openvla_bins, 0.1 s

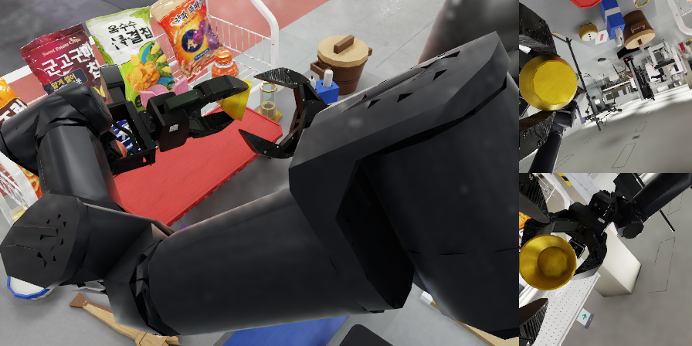R -37 -124 787, -90 -27 -33, 27 -96 3, 94. L -26 -126 791, 84 -33 42, 23 -48 -85, 70. Camera 726, 0 -70 -71

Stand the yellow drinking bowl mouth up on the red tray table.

128 129 128 127 127 128 147 128 128 128 128 128 128 81
